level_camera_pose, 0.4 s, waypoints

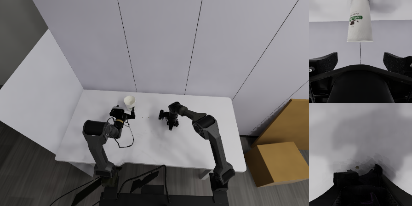R 100 1061 554, -4 100 4, 23 -3 97, 37. L -211 921 601, 14 27 95, -99 0 14, 99. Camera 1077, -2 82 57, 100 2 0
R525765388496600504523497597037 L447730400514527595401500514099

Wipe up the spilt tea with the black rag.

R518764390495600507523495597034 L447730400514527595401500515100
